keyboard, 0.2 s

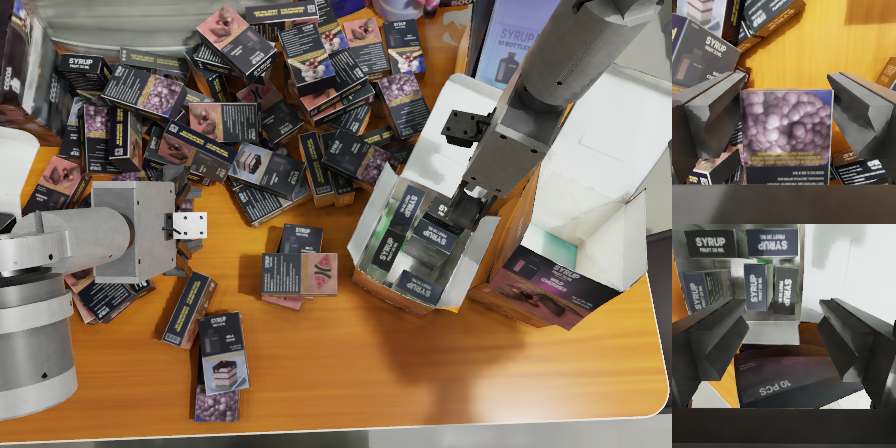R 157 539 195, 0 100 -1, 45 1 89, 47. L -166 643 191, 8 94 34, 1 34 -94, 51. Camera 728, 2 96 28, 100 -2 0

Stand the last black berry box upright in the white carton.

R> a24 r11 s1 i2 e1 j3 z2 L> a1 w1 x7
